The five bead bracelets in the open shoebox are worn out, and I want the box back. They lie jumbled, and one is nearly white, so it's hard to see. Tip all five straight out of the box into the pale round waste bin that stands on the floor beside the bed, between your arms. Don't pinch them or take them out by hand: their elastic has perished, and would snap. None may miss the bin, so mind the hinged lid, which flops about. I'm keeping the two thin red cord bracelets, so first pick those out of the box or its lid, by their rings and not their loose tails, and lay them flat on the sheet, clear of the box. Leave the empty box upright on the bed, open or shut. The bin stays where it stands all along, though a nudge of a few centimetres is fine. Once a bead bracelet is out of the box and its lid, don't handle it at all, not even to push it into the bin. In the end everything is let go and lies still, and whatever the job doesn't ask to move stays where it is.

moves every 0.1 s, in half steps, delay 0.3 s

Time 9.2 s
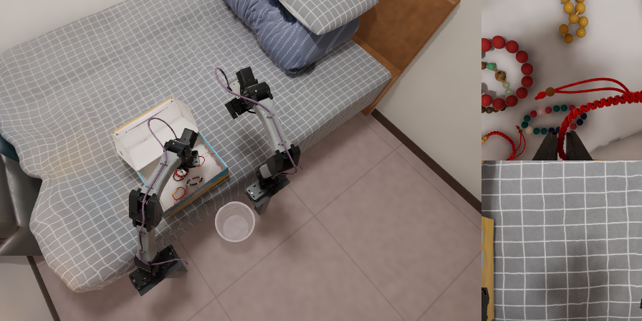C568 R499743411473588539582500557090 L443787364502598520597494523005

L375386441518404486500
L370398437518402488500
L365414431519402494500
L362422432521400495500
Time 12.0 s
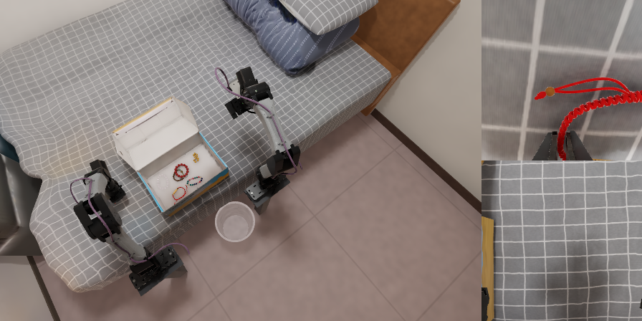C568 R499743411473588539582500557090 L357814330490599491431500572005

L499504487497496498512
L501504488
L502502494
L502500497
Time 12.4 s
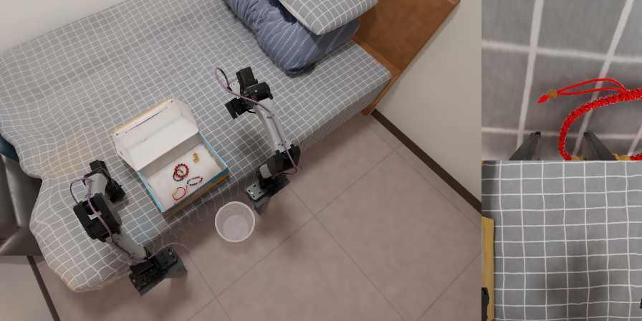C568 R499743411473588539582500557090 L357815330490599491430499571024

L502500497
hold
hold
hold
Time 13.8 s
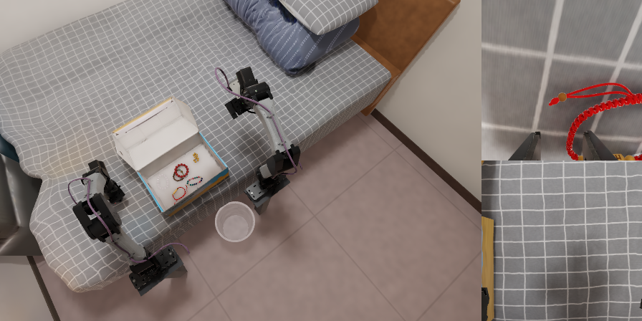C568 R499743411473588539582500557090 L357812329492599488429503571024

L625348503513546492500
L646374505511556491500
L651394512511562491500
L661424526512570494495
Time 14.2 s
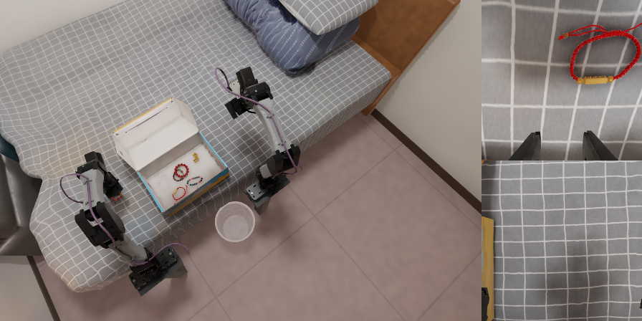C568 R499743411473588539582500557090 L365791332491599495437498577024

L664444535512574496495
L664476542510578500500
L660500544512578501500
L644544543506570499500
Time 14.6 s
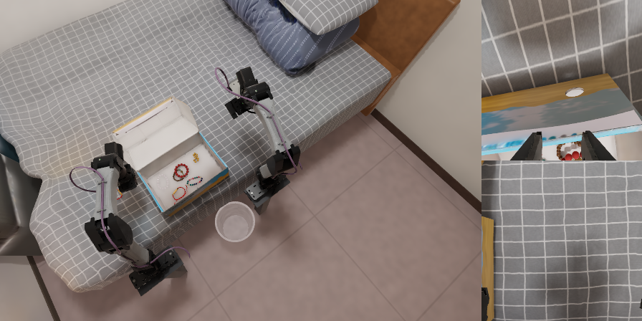C568 R499743411473588539582500557090 L390777336495600502465496594021

L628582544503562495500
L598616538501546491500
L574632530501532488500
L548614529505520489500
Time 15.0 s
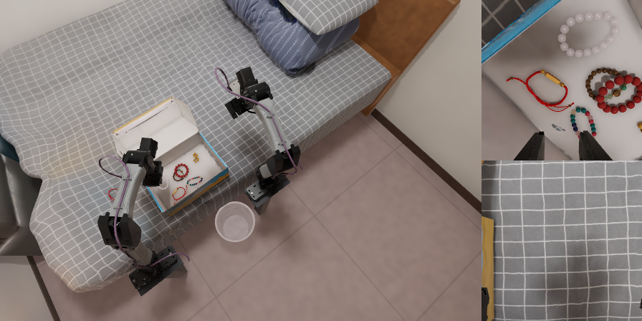C568 R499743411473588539582500557090 L416779341497600505504496600020

L537594531511514491500
L525562530515510493500
L523542526515508493500
L517520524513508495500
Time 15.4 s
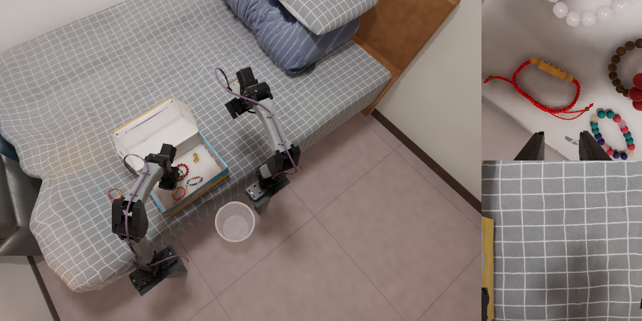C568 R499743411473588539582500557090 L426800341501600497518503598020

L516510519511506495500
L512504514508506499500
L511504508506506499500
L511504505506506499500
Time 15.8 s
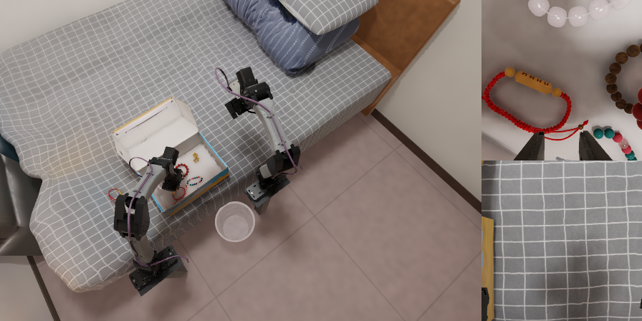C568 R499743411473588539582500557090 L427807343503600501519499598020

L509504504503506500500
L509502504503506500500
L507500505
L502498504
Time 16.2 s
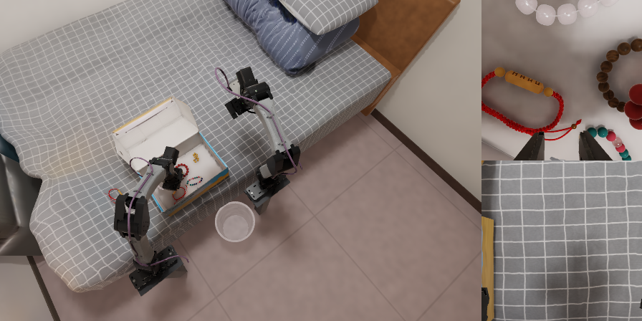C568 R499743411473588539582500557090 L428807344504600502520497598020

hold
hold
hold
L503518500500496500500
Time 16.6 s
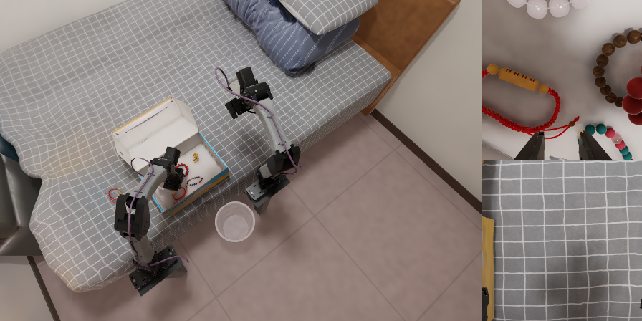C568 R499743411473588539582500557090 L429807345504600503522496597020

L505536496
L506546495500494500500
L506548495500492500500
L505534503503492500500
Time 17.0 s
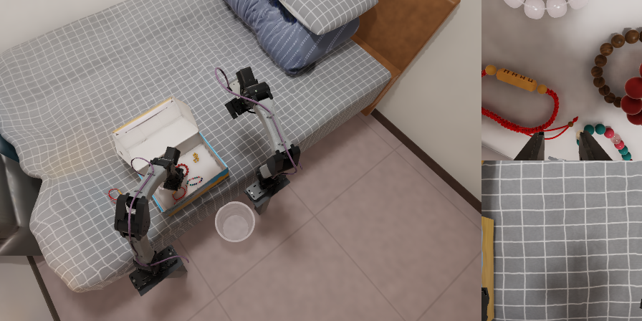C568 R499743411473588539582500557090 L429808345504600504522496597020

L504524508504494498500
L503516507503496500500
L502514504
L500510500
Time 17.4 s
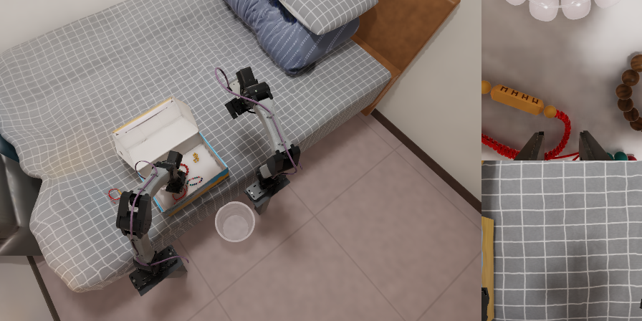C568 R499743411473588539582500557090 L430815343504600503521497598020

L501510498
L501506496
L501506496
L501506496
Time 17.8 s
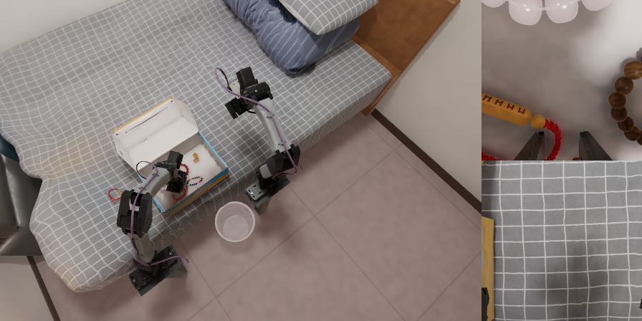C568 R499743411473588539582500557090 L430817345504600504521495598020

L501506496
L501506496
L499506494
L499506494500498500486
L499504494500498500486
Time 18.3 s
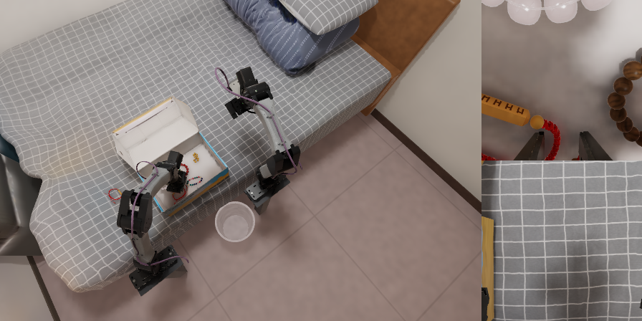C568 R499743411473588539582500557090 L430817345504600504520495598019

L499504492497500500495
L499504492
L499502492
L499504492
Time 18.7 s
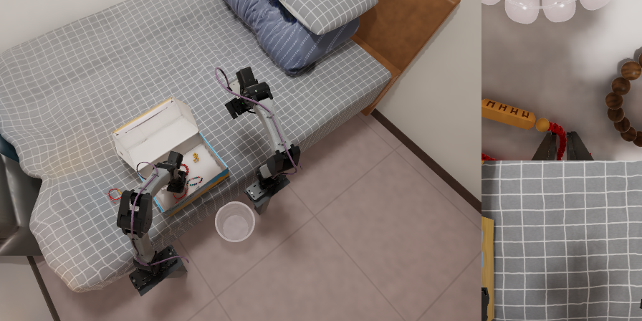C568 R499743411473588539582500557090 L430817345505600505519494598006

L499504492497500500506
L497502493
L499494492
L499484492
L497464490
L495444489
L495432489
L497422500
L500426517510500497500
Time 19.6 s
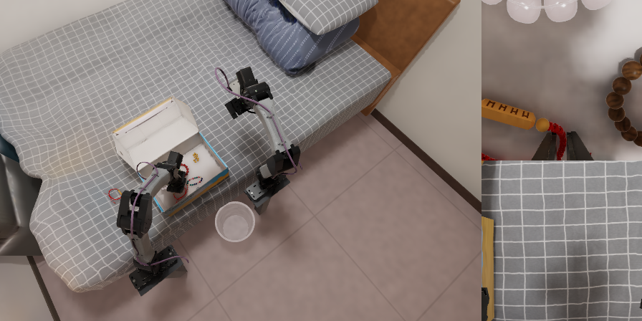C568 R499743411473588539582500557090 L430817344504600504519495598006

L501438523512500496500
L502452521511500498500
L502458521511500498500
L503458524514500498500
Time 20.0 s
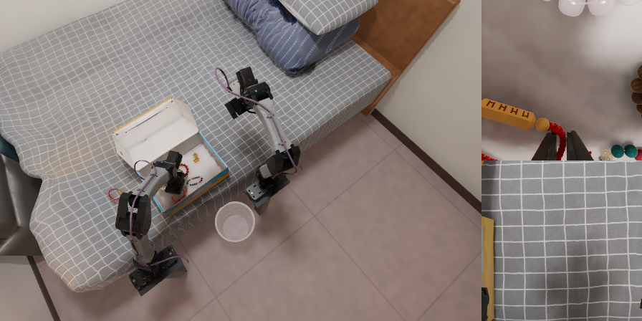C568 R499743411473588539582500557090 L429813341503600499519501598006

L503458527514500498500
L503462524514500498500
L502472518508500499500
L498490506
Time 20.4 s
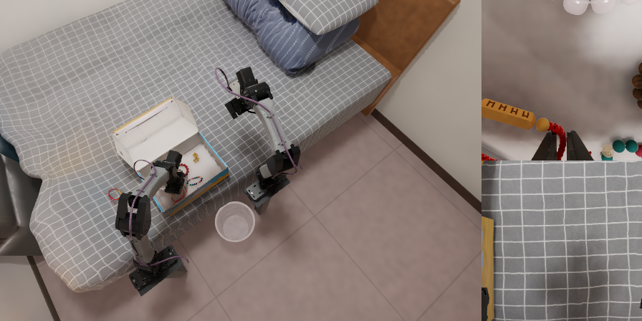C568 R499743411473588539582500557090 L429811341503600499519500598006

hold
L497506498
L498506499
L498506499
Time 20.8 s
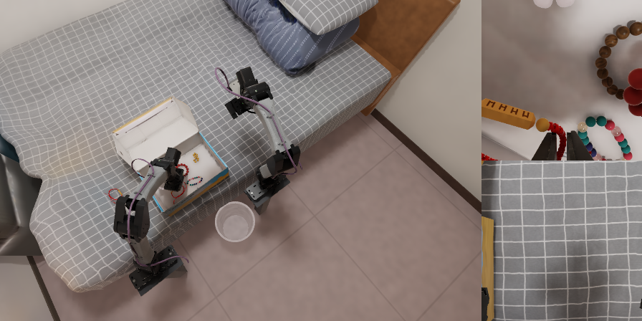C568 R499743411473588539582500557090 L430806344504600504519495598006

L498504499
L498504499
L498504499
L500504500
L501504498
L500504500
L497484500500500500500
L496464502
L490424507508500499500
L483388510514498498500
L468352504524496497500
L456328500531496495500
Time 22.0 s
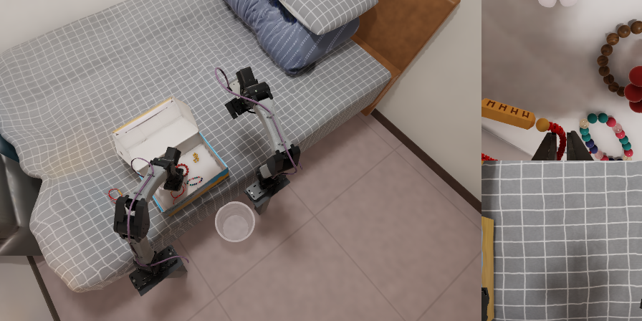C568 R499743411473588539582500557090 L430804344504600503519496598006

L446324486534496497500
L440332477536496498500
L436344462534494500500
L432350454535494503500
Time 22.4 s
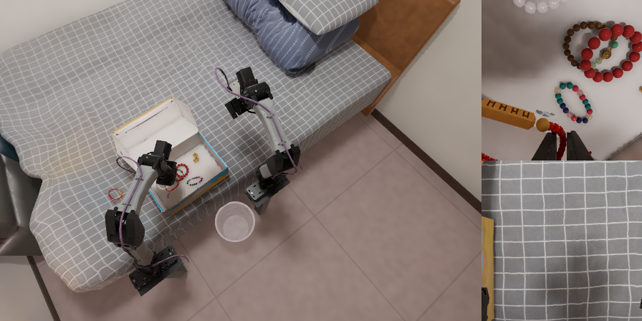C568 R499743411473588539582500557090 L426783347506598516517483597006

L422368447535492505500
L417384444533492509500
L406426443524490512500
L399456448516488516500
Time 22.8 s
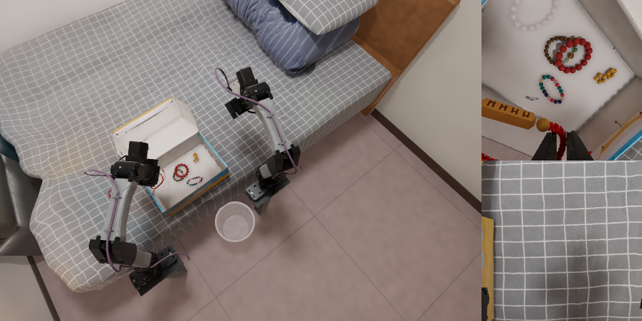C568 R499743411473588539582500557090 L415758342505594534512465593006

L403498461504490515500
L409528470495492514500
L418574484484494508500
L423602494478496504500
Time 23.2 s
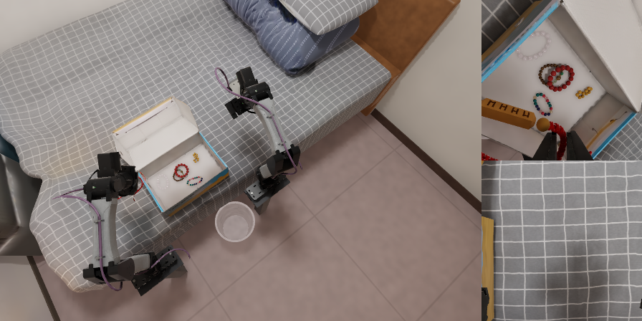C568 R499743411473588539582500557090 L399746333497589545505455589006

L433632504473498500500
L436644511471498496500
L447650506473498493500
L451648500476498493500
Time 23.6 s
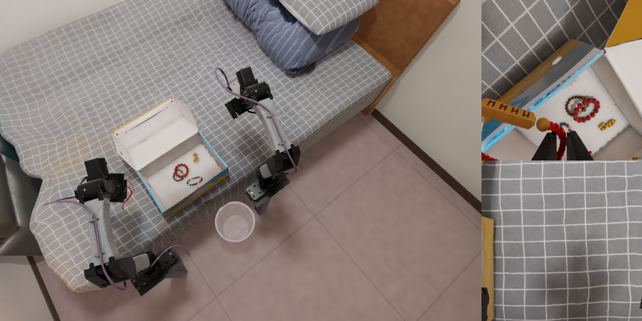C568 R499743411473588539582500557090 L387758327493594533499467595006

L463648491479498492500
L469650485481500492500
L477638484486500495500
L483626486491500496500
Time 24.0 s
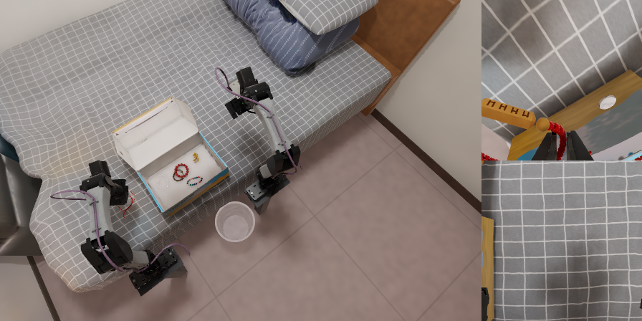C568 R499743411473588539582500557090 L380784324499599511495489599006

L487596494
L487576501503500502500
L488552506507500505500
L490538507507500505500
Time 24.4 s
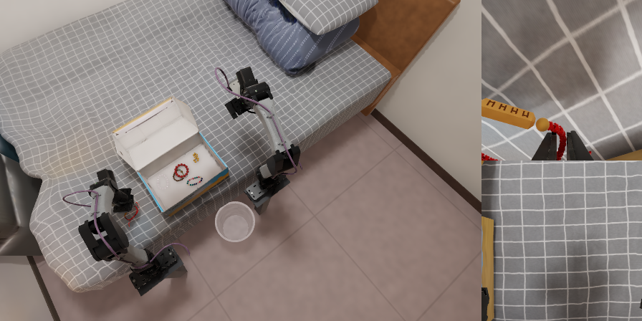C568 R499743411473588539582500557090 L378807318505600498494503600006

L491524506505500503500
L492514504
L494510501
L494508498
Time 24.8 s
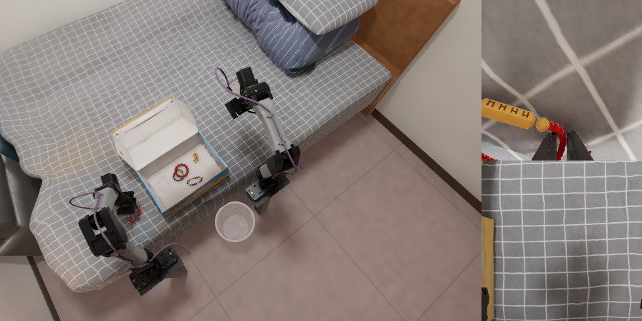C568 R499743411473588539582500557090 L378815318505600499494502600006

L496508499502500501519
L496508499502500501519
L497508498502500501512
L498506496
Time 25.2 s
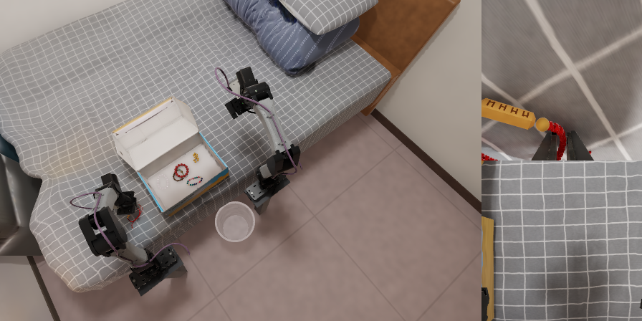C568 R499743411473588539582500557090 L377815319505600499494501600009

L498506496
L498504496
L498504496
L498502496
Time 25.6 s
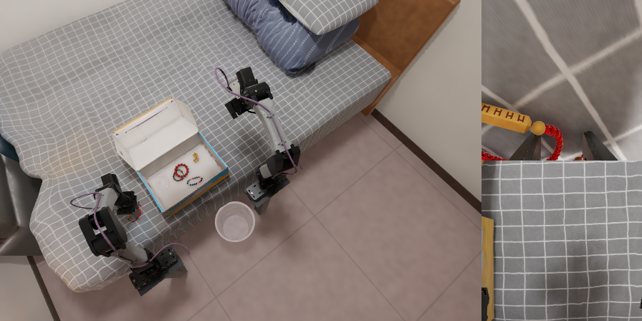C568 R499743411473588539582500557090 L377816319504600500494500600024

L498502496
L498502496
L498502496
L498502496
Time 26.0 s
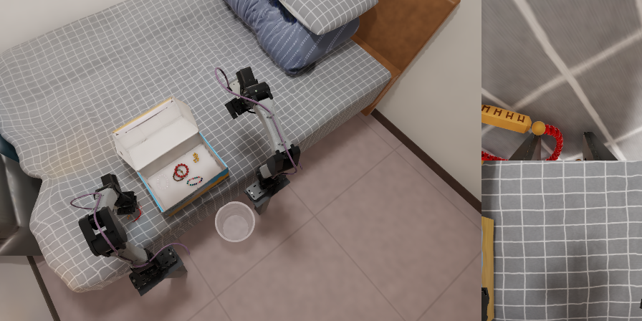C568 R499744411473588539582500557090 L377816319504600501494499600024

L498502496
L498502496
L498502496
L498502496
L498502496
L498502496
L498502496
R502492521503504502500 L498484496
R504484542508510503500 L498468496
R511468584517518507500 L495438494498498499500
R517452618525526510500 L493410493498498496500
R534440649534532511500 L483380483503496485500
R544432666538536512500 L479362471507496476500
R561428670542540513500 L498370469508508471507
R571426670544540511500 L523384477506524470507
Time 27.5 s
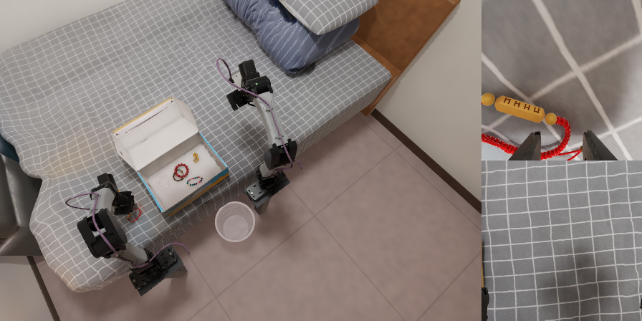C568 R501740422474585546587499550090 L375810318505600499492501600024

R582424664545540510500 L561396504503550478510
R595424660546540508500 L579400527502568487506
R608424652546540508500 L597404547502584497510
R618426645547540506500 L607410554502592504507
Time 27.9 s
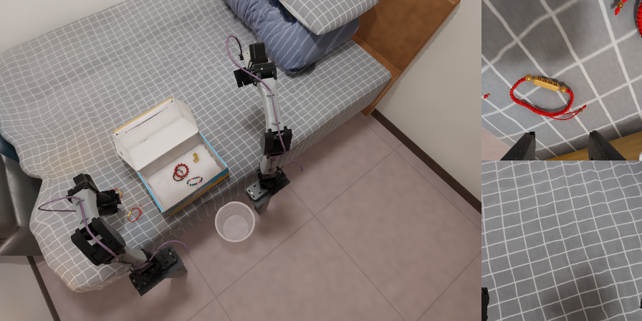C568 R510733448481575564595497532090 L369794315513599503494498600031

R630424634548540505500 L603422551503594507511
R637424624548538505500 L596432548502592511508
R648424612549538503500 L578452538502580511500
R655424603549538500500 L566468532502570514500
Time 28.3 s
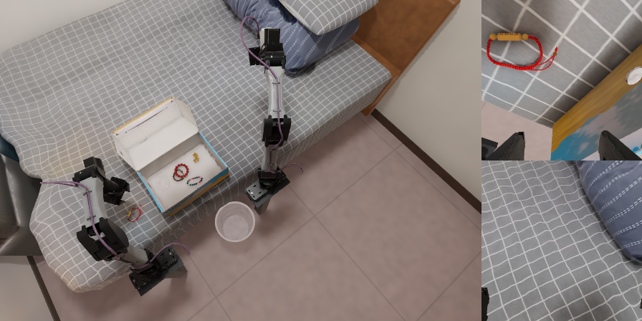C568 R528725471494561579599496511090 L382781325512599501535494593044

R661428587549538500500 L551504519502554511500
R667428576550538499500 L538530515503542510500
R668432560548538497500 L525540510504526505500
R669432549548536495500 L517536510505516503500
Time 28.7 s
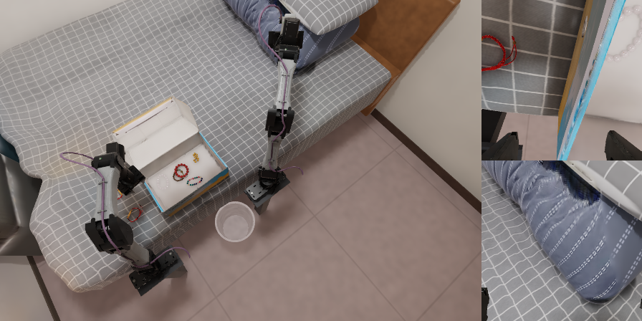C568 R552718488510544589599497490090 L395776333506600499571496571050

R649438532543532494500 L511512515509508501500
R628444520539528493500 L511496515509506501500
R594452510531520495500 L512488514510504500500
R569456507528516495500 L513486509507504500500
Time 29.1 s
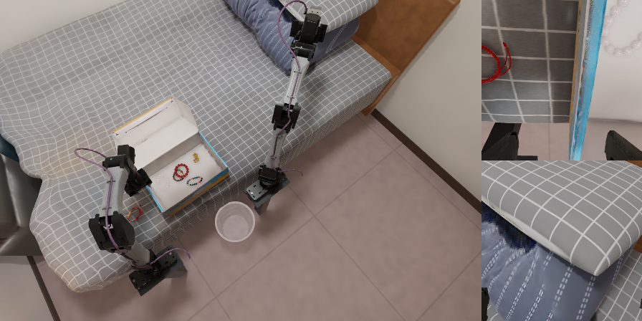C568 R578712497528527592596499471090 L397784332503600496579500561050

R541464504521510495500 L515486506506504499500
R522472503517506497500 L515484506506504499500
R514480505511504498500 L514484505506504499500
R514484505510504500500 L509484504
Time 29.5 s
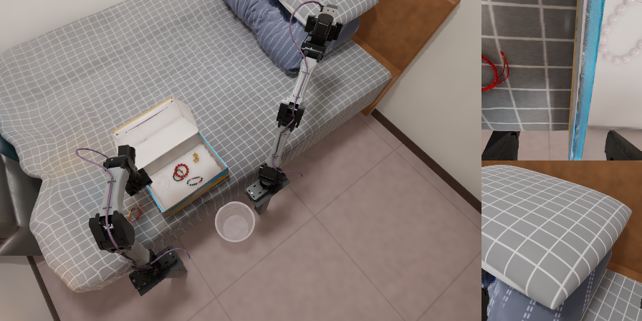C568 R593708498537516591593501462090 L397785333502600498579500561050

R512488504508504499500 L505484503
R512492504507504500500 L503486502
R510494503506504499500 L503490502
R510500503 L502496501
